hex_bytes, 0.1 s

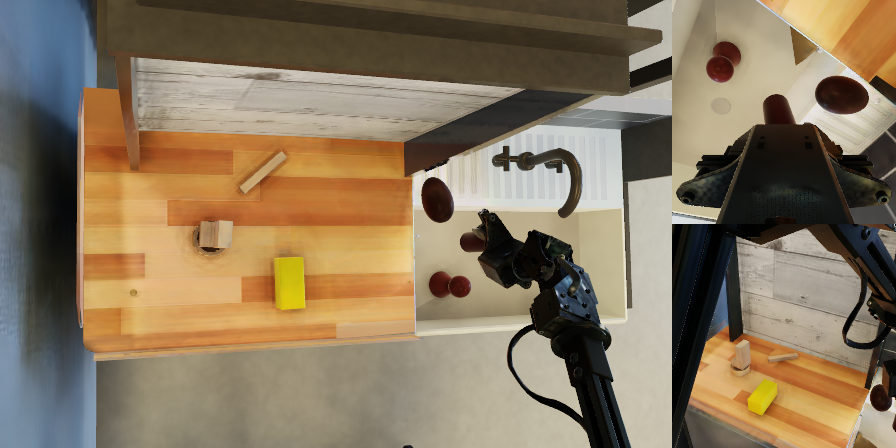R 393 626 13, 11 97 23, -57 -13 81, 29. Camera 792, 30 95 5, 95 -30 0

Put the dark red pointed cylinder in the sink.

7D87998F880F8157ECC21
